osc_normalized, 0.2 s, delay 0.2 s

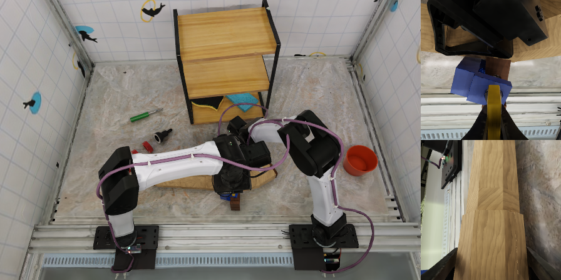R 178 14 39, -55 67 -50, 63 -7 -77, 56. L 118 -31 120, 1 -7 -100, 4 -100 7, 9. Camera -179 5 951, 49 3 -87, 0 -100 -4

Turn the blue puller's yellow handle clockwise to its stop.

[0.001, -0.003, 0.000, 0.000, 0.000, 0.000, -0.16, 0.003, 0.003, 0.000, 0.004, -0.044, -0.617, 1.00]
